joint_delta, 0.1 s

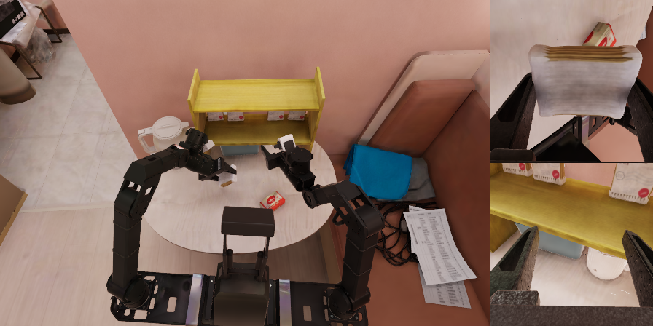R joints 29 105 -45 -53 -3 -1, 441 -104 221, 89 42 -19, 42 -91 0, 71. L joints -23 116 -83 25 -35 -36, 362 55 136, 14 -66 -74, -1 -75 66, 73. Camera -182 -47 1010, 57 4 -82, 4 -100 -2

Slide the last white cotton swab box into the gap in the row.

R465474501537628480499 L511480541421428490459
